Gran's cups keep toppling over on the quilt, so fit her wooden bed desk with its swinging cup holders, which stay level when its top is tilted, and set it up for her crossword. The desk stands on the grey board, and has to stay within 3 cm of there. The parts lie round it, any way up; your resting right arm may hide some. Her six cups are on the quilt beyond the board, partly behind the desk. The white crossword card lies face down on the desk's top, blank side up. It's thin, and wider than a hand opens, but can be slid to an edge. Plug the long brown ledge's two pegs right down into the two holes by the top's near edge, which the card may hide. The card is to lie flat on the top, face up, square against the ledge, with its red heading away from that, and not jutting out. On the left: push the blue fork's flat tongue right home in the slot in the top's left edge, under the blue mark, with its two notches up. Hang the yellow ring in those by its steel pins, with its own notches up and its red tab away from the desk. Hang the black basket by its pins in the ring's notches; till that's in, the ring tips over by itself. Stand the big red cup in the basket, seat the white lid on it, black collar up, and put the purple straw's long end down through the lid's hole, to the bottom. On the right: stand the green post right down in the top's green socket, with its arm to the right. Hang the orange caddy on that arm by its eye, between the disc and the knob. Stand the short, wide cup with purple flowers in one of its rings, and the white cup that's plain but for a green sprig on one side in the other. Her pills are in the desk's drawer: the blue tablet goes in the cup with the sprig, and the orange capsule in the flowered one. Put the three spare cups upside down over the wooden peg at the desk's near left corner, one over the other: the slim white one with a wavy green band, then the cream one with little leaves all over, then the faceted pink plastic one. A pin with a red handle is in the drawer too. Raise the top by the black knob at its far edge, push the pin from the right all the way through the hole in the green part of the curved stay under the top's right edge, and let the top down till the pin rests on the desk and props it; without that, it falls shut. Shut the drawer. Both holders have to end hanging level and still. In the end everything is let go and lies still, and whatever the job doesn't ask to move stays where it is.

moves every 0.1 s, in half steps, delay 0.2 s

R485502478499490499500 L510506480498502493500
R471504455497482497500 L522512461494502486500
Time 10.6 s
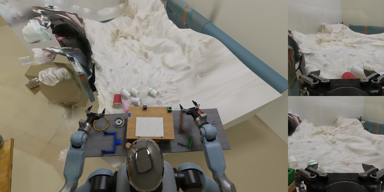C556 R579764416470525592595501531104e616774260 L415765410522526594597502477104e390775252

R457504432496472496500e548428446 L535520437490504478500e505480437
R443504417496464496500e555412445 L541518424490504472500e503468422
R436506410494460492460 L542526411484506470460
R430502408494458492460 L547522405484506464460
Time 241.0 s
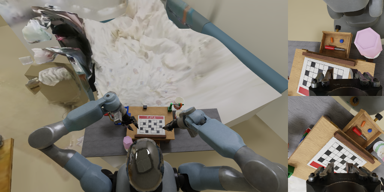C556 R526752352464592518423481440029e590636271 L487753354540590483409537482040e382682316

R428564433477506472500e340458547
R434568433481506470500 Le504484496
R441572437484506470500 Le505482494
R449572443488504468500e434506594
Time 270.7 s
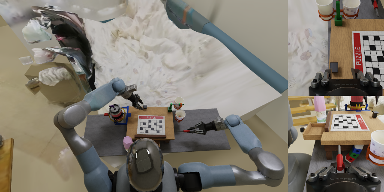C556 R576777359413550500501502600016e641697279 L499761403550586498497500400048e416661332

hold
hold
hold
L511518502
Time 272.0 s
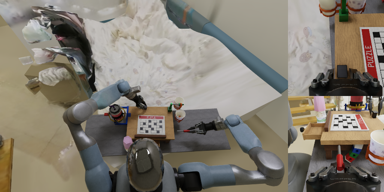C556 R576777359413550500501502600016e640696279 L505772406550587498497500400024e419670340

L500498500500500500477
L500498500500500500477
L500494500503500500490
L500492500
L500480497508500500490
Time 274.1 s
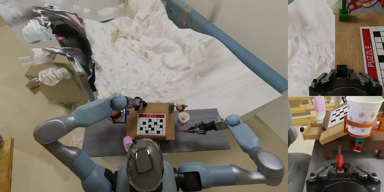C556 R576777359413550500501502600016e640696279 L504745397551576540498548412024e400657314

L501492493
L501494496
L501494496
L501494496
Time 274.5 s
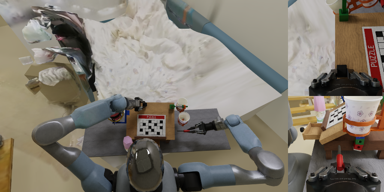C556 R576777359413550500501502600016e640696279 L504744397551576541498549413024e399656313

L501496496
L501496496
L501494496
L501494496
L501496496
L501496496
L501494496
L501494496
R501502511 L501496496
R501504520501502501490 L501496496
R500506533 L501494496
R502508540499500501490 L501494496
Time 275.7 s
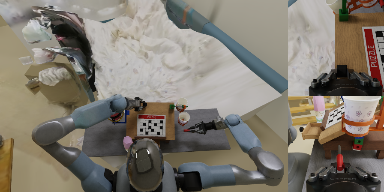C556 R576777361413549501502501600016e641702280 L504744397551576541498549413024e399656313

R500502548 L501496496
R499498555 L501496496
R497490557500500503490 L501494496
R493488556499500501490 L501494496
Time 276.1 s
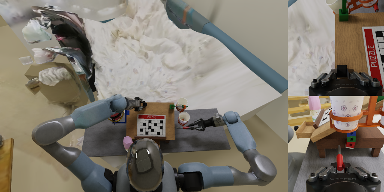C556 R577779370413549499501503600016e641722282 L504744397551576541498549413024e399656313

R491490540499502499490 L501496496
R491496519 L501496496
R493500505e502490507 L501494496
R494500500e502486504 L501494496
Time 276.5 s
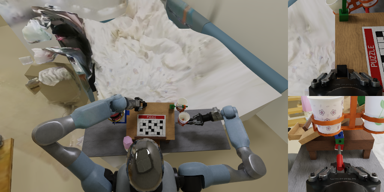C556 R576778376413550500502504600016e640731287 L504744397551576541498549413024e399656313

L501496496
L501496496
L501494496
L501494496
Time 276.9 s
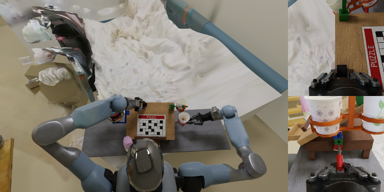C556 R575778377413550499502504600016e640730287 L504744397551576541498549413024e399656313

L501496496
L501496496
L501494496
L501494496
L501496496
L501496496
L501494496
R492498500 L501494496
R486496501503500500490 L501496496
R487496499 L501496496
R489500498 L501494496
R484500499 L501494496
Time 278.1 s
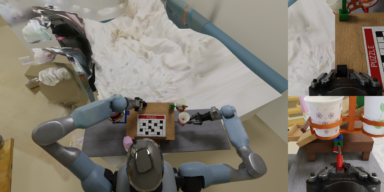C556 R573777377413550500502503600016e640729287 L504744397551576541498549413024e399656313

R489500498e503486500 L501496496
R489502498e503484500 L501496496
R490502499 L501494496
R490500499 L501494496
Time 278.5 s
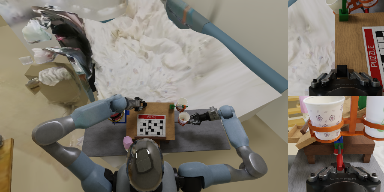C556 R571777377413550500502503600016e640728287 L504744397551576541498549413024e399656313

R494500500 L501496496
L501496496
L501494496
L501494496
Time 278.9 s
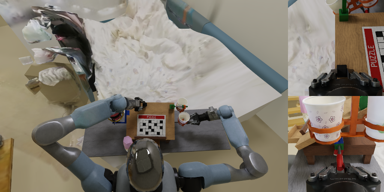C556 R569777377413550500502503600016e641728287 L504744397551576541498549413024e399656313

L501496496
L501496496
L501494496
L501494496
L501496496
L501496496
L501494496
L501494496
L501496496
R490500499 L501496496
R479500500 L501494496
R473500500 L501494496
R473500500 L501496496
R483500501 L501496496
R484500499 L501494496
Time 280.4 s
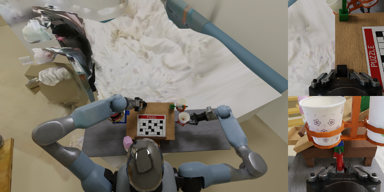C556 R565777377413550500502503600016e640728288 L504744397551576541498549413024e399656313

R484500499e501492501 L501494496
R482500500 L501496496
R493500499 L501496496
R493500499 L501494496
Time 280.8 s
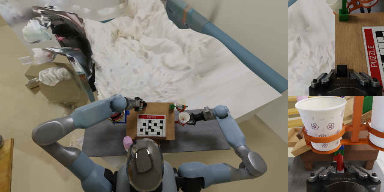C556 R561777377413550500502503600016e640728288 L504744397551576541498549413024e399656313

R489500501 L501494496
R486498501 L501496496
R487500499 L501496496
R493500499 L501494496
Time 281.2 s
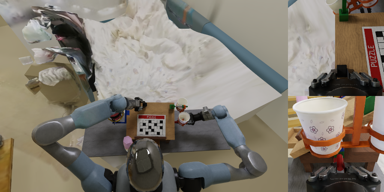C556 R559777377413550500502503600016e640728288 L504744397551576541498549413024e399656313

L501494496
L501496496
L501496496
L501494496
L501494496
L501496496
L501496496
L501494496
L501494496
L501496496
L501496496
L501494496
R497500500501500501514 L501494496
R497500500501500501514 L501496496
R496500499501500501512 L501496496
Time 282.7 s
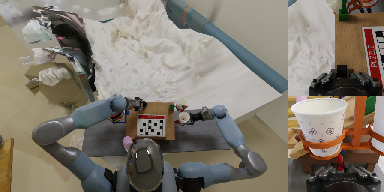C556 R559777377413550500502503600017e640728289 L504744397551576541498549413024e399656313

L501494496
L501494496
L501496496
L501496496
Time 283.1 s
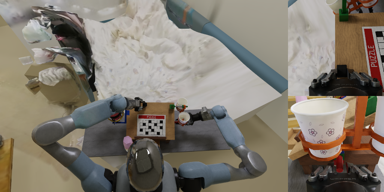C556 R558777377413549500502502600029e640728288 L504744397551576541498549413024e399656313

R521490500 L501494496
R535480499 L501494496
R536482505 L501496496
R527484506 L503498497499502499490
R524486503 L501500499496502499490
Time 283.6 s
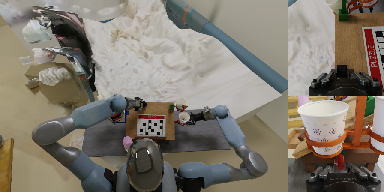C556 R563775376413549500501503600029e641727288 L504744397551576541498549413024e399657313

R524484503 L501502499
R520486505 L501502499
R517488505 L501500499
R513492504 L501500499497500500490
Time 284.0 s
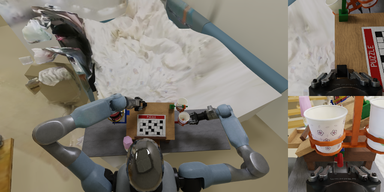C556 R566773376413549500501503600029e641725287 L504744397551576540497548412024e399657313

R509494502 L501504501496500499490
R504496501 L503506503494500500490
R503498503 L503508503493500499490e510496507
R503498503 L501506501
